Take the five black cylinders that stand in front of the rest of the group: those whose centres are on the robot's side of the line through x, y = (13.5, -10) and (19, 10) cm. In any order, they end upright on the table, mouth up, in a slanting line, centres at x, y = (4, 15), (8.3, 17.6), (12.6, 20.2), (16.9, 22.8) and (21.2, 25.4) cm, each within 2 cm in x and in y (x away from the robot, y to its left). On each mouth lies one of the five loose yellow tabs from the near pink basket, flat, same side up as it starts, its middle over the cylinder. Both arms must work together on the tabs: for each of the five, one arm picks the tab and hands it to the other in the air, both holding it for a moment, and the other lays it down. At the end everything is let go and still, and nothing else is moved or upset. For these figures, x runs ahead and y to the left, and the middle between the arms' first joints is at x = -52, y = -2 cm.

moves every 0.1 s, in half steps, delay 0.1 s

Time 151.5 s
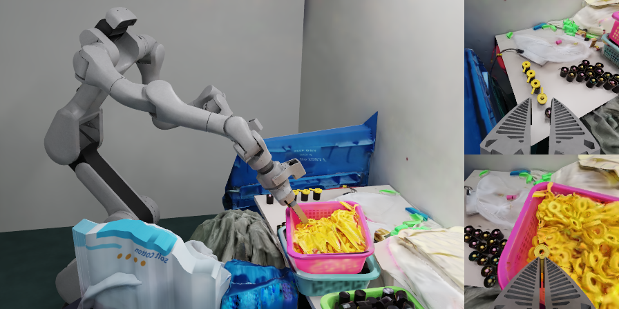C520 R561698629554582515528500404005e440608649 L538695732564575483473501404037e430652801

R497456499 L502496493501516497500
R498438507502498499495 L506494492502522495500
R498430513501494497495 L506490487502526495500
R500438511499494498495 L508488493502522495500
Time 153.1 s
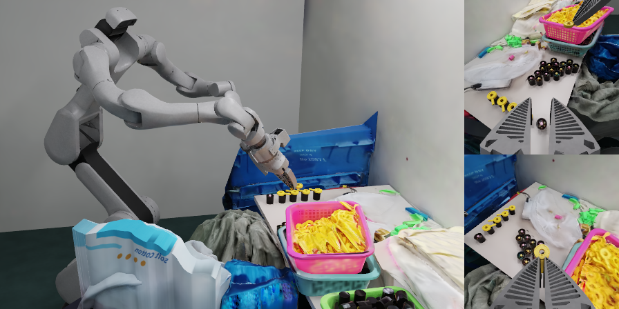C520 R552681660550578538570489429005e426613631 L537692721546570446418511444037e453616836

R488512555497476492495e495518510 L519480493501522491500
R485516565497472492495e497520514 L512484487501528491500
R486514562500476494495 L516484490501522491500
R487514558498474494495 L518482491501522491500
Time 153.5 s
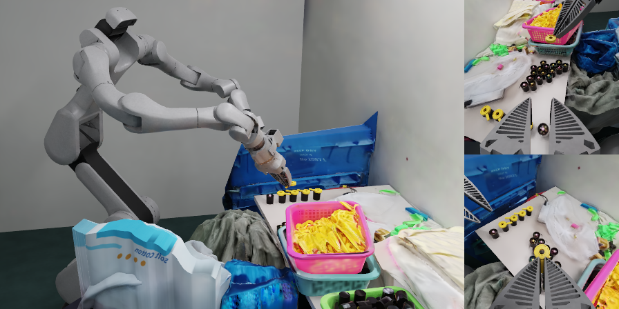C520 R549683671547576545580485442005e425615632 L539690719539569439410515459037e457609837

R483518566495470493495 L512484485502528493500
R489510557497476492495 L516482490502522493500
R489508557498476494495 L517478488499524492500
R484516563498472494495 L512484485499528492500
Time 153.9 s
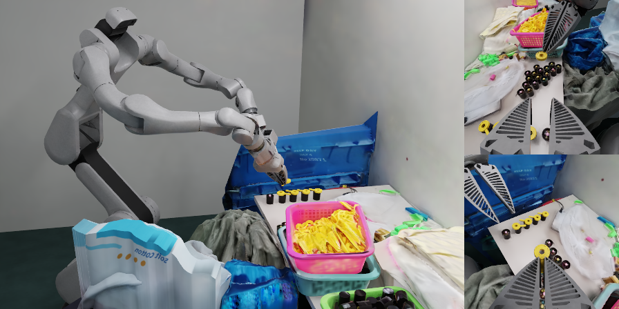C520 R545687682541575551589480458005e426617635 L539689716529569433405518476037e461606836

R489510557497474492495 L516482490502522493500
R493506547497478492495 L513482489502520493500
R494506543498482494495 L510484486500522494500
R496502537499484496495 L509486488500518494500
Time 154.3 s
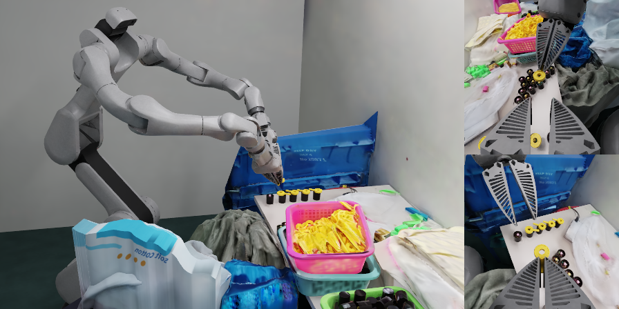C520 R543690693536575556593476472005e428618638 L540687715521569430403522492037e464604833

R496500529499486496495 L509486490500514494500
R499498522499490496495 L506490492499512496500
R500498517499492496495 L506492492501512496500
R501498515499492496495 L504492492501514496500
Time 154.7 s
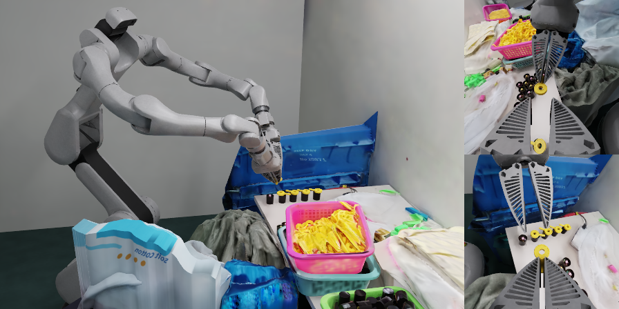C520 R542691697533574558594475479005e429618640 L541686713516568429403524501037e467604831

R501498515499494498495 L503490490501514496500
R500498513499494498495 L506492492501514496500
R498498513499494498495 L506492492501514496500
R501498508 L507492495499508498500
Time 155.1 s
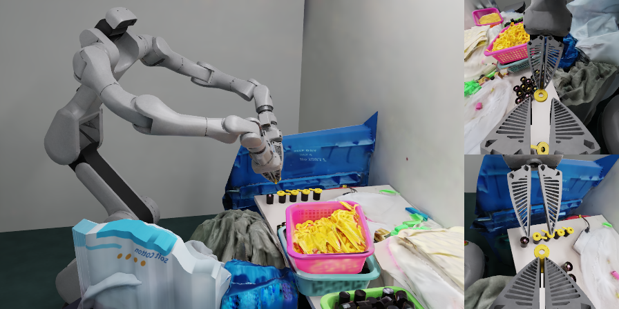C520 R541692700531574560595474483005e430619642 L541685712511569428404526510037e469604829

R503496503 L504492494499508498500
R503496501 L502494493501512496500
R503496501 L502494495501510496500
R502496499 L503494497
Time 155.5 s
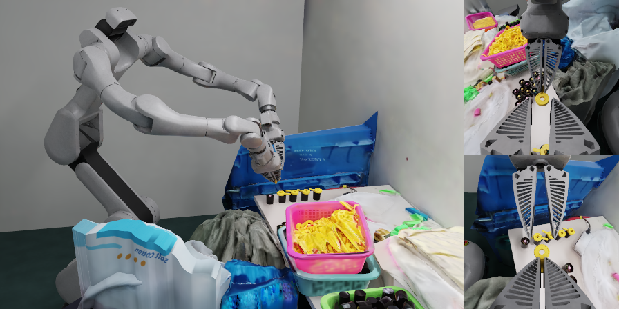C520 R541692700531574560595474483005e430619642 L541684711508568427405527515037e471604827

R502496499
hold
hold
hold
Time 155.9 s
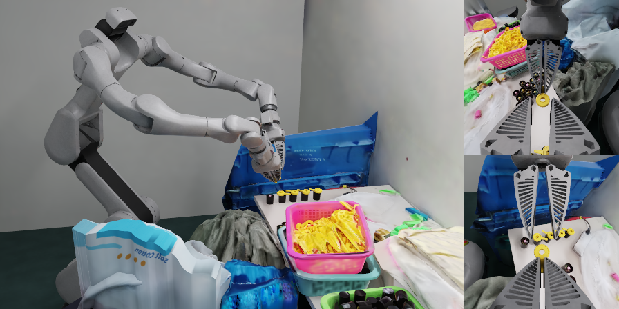C520 R541691700531574560595473484005e430618642 L541684711508568427405527515037e471604826

hold
hold
L499510490
L500518481
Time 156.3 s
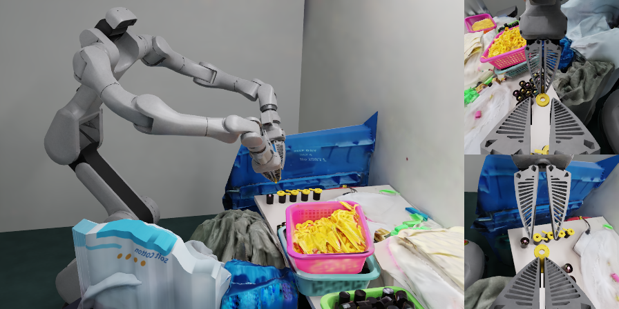C520 R541691700531574560595473484005e430618642 L541685710507569428405527516037e472605825

L501516478501500502500
L503510484
L504508488
L503510490
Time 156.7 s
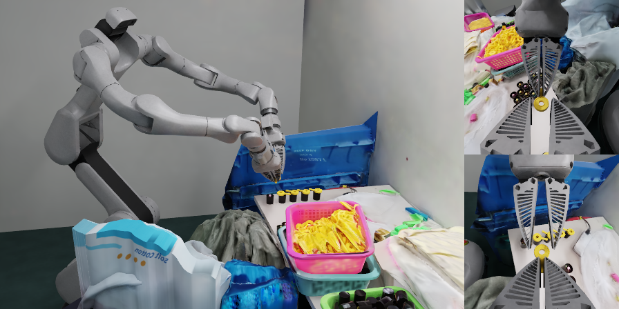C520 R541691700531574560595473484005e430618642 L541688707506569428405526517037e473606823

L503508490
L503508490
L505510490
L504508492
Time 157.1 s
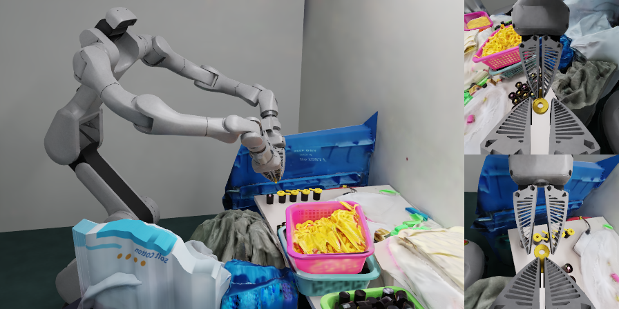C520 R541691700531574560595473484005e430618642 L541690705506569428405526517037e473607821

L505502496
L504500499
hold
hold
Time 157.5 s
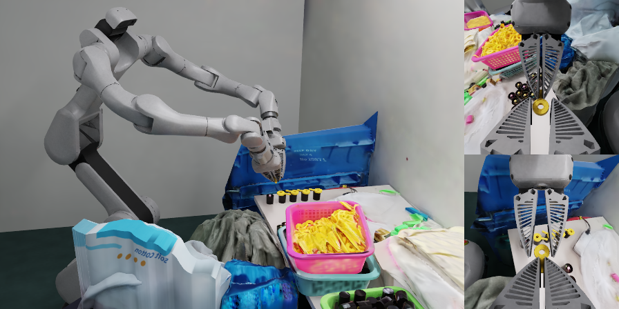C520 R541691700531574560595473484005e430618642 L541690704506569428405526516037e474608821

hold
L503500501502500499484
L501500502502500499484
L500500500500500500493
L500500500500500500493
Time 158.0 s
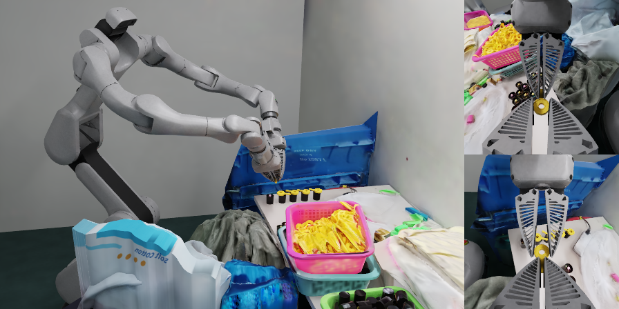C520 R541691700531574560595473484005e430618642 L541690704507569428405527517029e474608821

L500500500500500500493
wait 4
R501500502500500500514
R500500500500500500512
R500500500500500500509
hold
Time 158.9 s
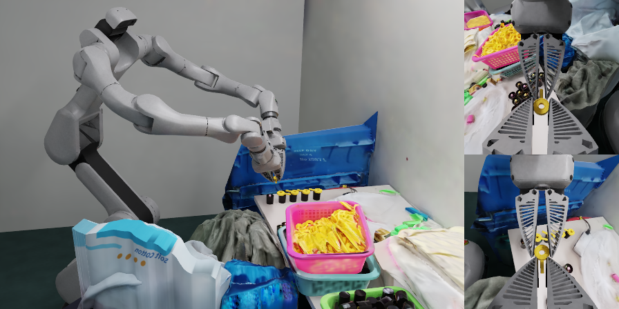C520 R541691700531574560595473484015e430618641 L541690704507569428405527517029e474608821

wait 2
R493486487
R485470476
R473464459503514501500 L498502505499492503490
R463460451507526502500 L494506508497484503490
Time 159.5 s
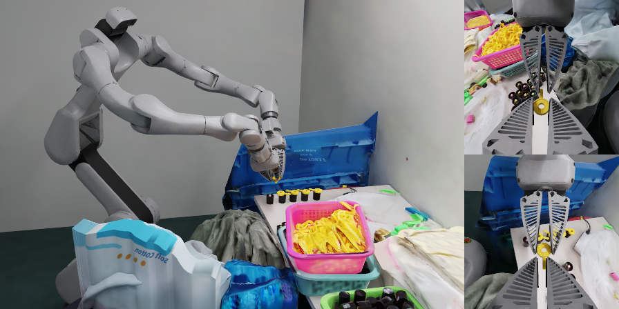C520 R539685697533574559594472481015e426618636 L542690704508568428405527515029e473608822

R468488463503518503500 L491510512499488503504
R461498463504520505500 L485516516499482504500
R456488460508532504500 L486514520496470506490
R444492450508536506500 L476526528494464508490
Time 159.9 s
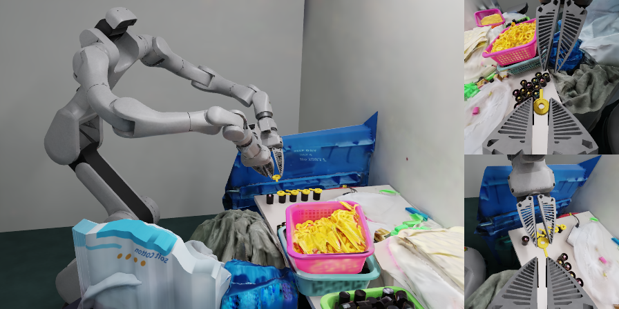C520 R533680689543571555590474464015e413618625 L541689705518566427403526499029e468609827

R437498448507536508500 L471530532497462510504
R437496448507536508500 L468532530498462511500
R436498451509536507500e415506475 L468532529495462510490
R441502455507532508500e422506483 L468532529495462510490
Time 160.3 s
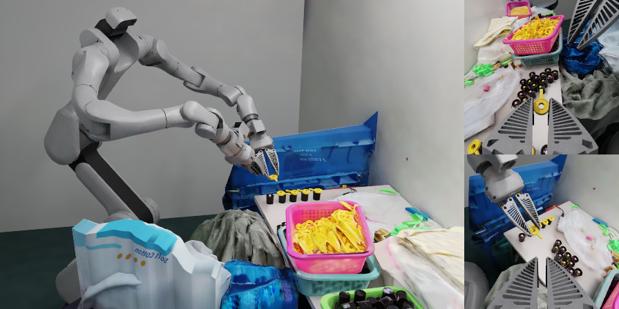C520 R524675679555569547577479440015e397618617 L539691710536563431407520470029e459613834

R438512463505530509500 L465534527497464510504
R454508472505522507500 L466530523495464510500e444556505
R464512481504514505500 L464528519495464510490e439564496
R481506490503508503500 L459534517494464513490
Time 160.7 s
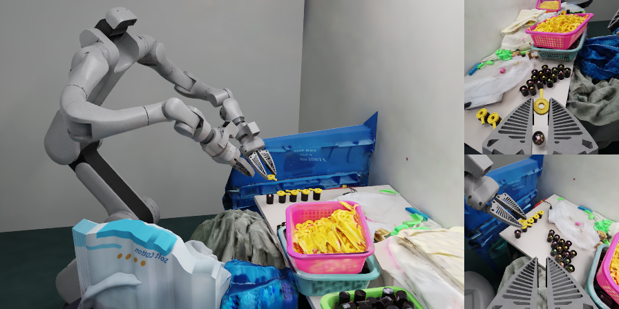C520 R516675673560569540567483428015e387617615 L536695716551563441418515445029e448622835

R489508498 L464528517493464511504
R494504500 L468530518493462509500
R496502501 L466534517493462511490
L467536516493464511490
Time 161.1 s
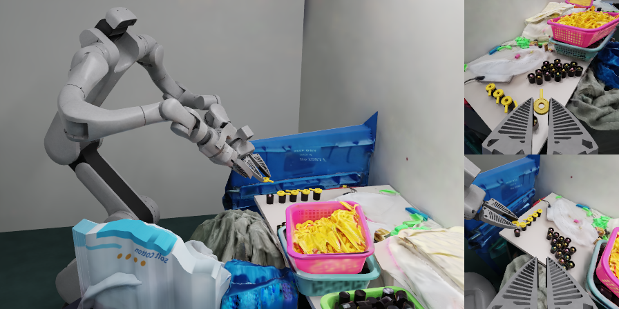C520 R514676673560570540567484427015e385617614 L531700720562564455436508423029e437634831

L471536515493464509504
L478536514492470507500
L484532510493480505490
L492528513497484503490
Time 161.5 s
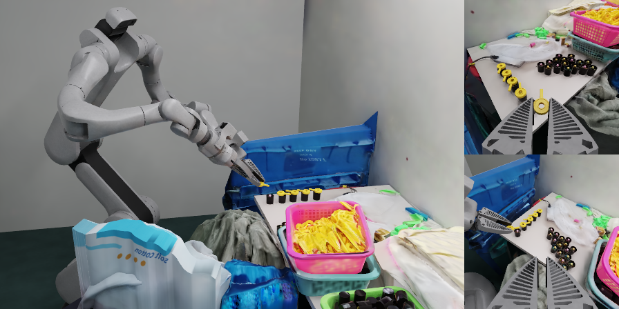C520 R514676673560570540566485427015e385617614 L528706723568565465453502412029e427643825

L494516508499490503504
L498512507
L503512508500498500490
L503514508
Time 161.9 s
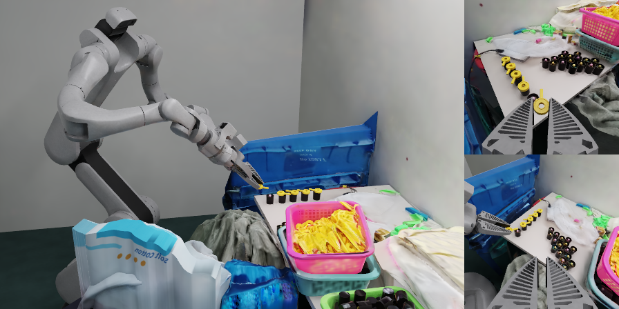C520 R514676673560570540566485427015e385617614 L528709725569565468458501409029e424644824

L500512506498500501504
L501512508
L501512510500500500490
L503510508
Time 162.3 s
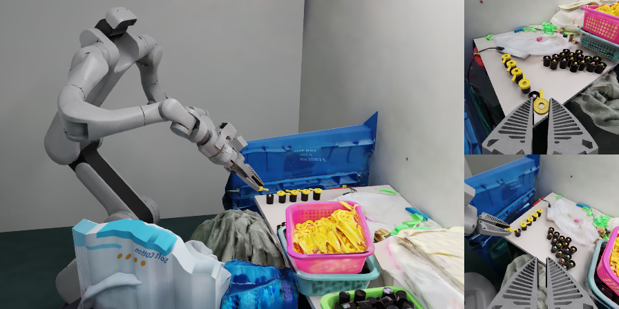C520 R514676673560570540566485427015e385617614 L528711726569565468457500410029e424644824

L502506506500500500504
Le494504496
L501502502500500500490e494504494
L496504499
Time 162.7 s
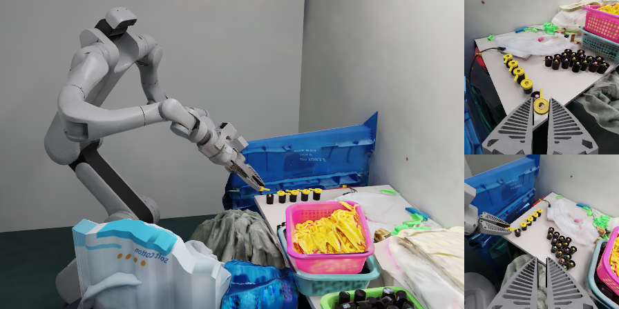C520 R514676673560570540566485427015e385617614 L528711727569565468458500409029e423644825

L496504501503500501504
L496504501
L500500500500500500490
hold
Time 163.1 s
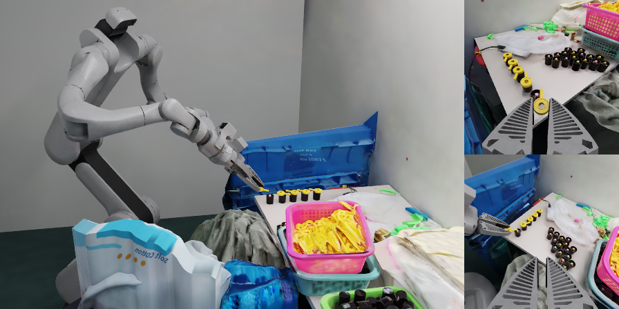C520 R514676673560570540566485427015e385617614 L528712727569565468458500409029e423644824

L502500499500500500504
L506500498
L510500499500500500490
L513502500501502502490
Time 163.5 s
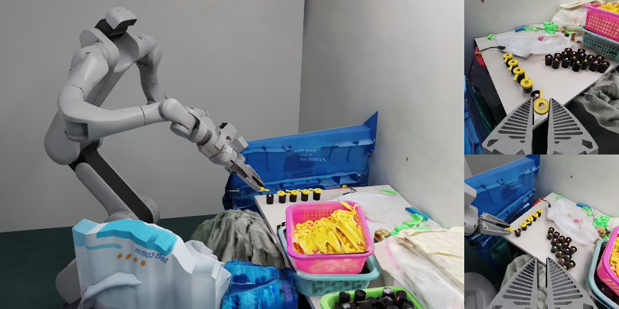C520 R514676673560570540566485427015e385617614 L529712727569565468458500409029e424644824

L513504500501502502504
L512502498
L510504499501502502490
L512504498
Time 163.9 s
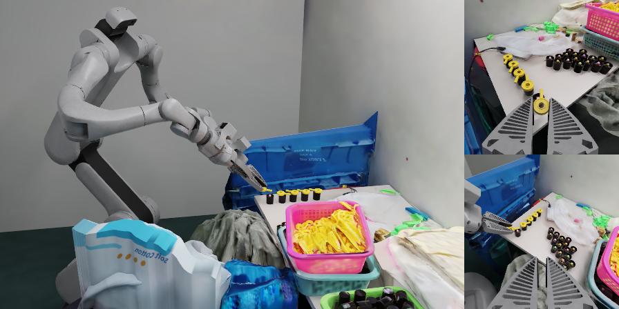C520 R514676673560570540566485427015e385617614 L531712727568566468457500410029e426644823

L513504500501502504504
L513502500
L512500498501502502490
L512504498
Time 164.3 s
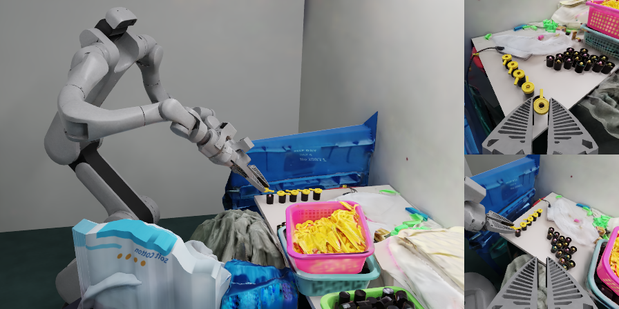C520 R514676673560570540566485427015e385617614 L534712726567567468456501410029e428644823

L513506500501502502504
L512506498
L512504498
L508504499501502504490
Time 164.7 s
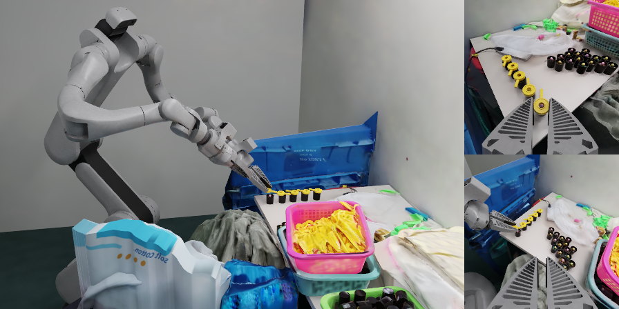C520 R514676673560570540566485427015e385617614 L537713727566567468455501410029e431644822

L504510499
L504512499501500502504
L504512499
L506510498498500501490
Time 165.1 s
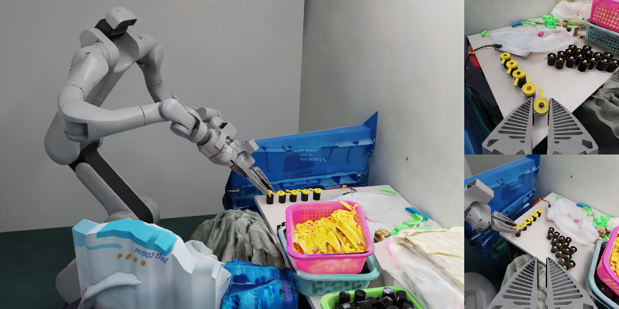C520 R514676673560570540566485427015e385617614 L537716727565569468455501411029e432644821

L506504498
L504500499499500498504
L504498499
L502498499500500500490
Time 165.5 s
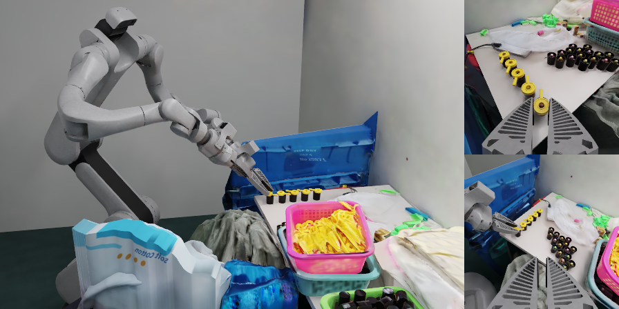C520 R514676673560570540566485427015e385617614 L537716726565569467455500411029e432644821

hold
L502498499500500500504
L500500500500500500514
L500500500500500500510
